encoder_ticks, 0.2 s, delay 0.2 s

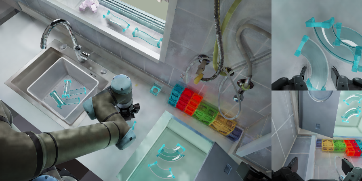R joints 44 -126 109 -96 -71 -42, 377 -285 628, 48 -3 -87, 1 100 -3, 88. L joints 71 -82 131 -140 -91 -61, 437 197 226, 0 -1 -100, -68 74 0, 52. Camera 166 -47 1156, 39 27 -88, 56 -83 0
2547,611,3294,950,1237,1573,88,2855,1118,3538,454,1018,1354,52

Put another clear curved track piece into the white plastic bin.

2547,611,3294,950,1237,1573,88,2854,1126,3540,444,1018,1353,52
